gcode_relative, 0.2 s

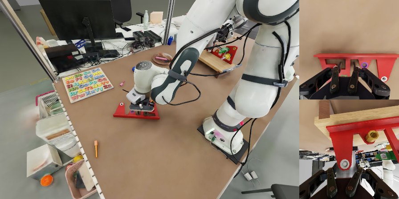R 527 -102 191, 6 92 -38, -99 11 12, 65. L 356 806 16, 0 0 -100, 64 77 0, 43. Camera 4 1086 669, 47 -45 -76, -62 -78 7

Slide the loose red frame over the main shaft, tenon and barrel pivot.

T1 G91 G1 X0.0 Y0.0 Z0.0 A0.0 B0.0 C0.0 S24.4
T2 G91 G1 X0.2 Y-0.3 Z0.0
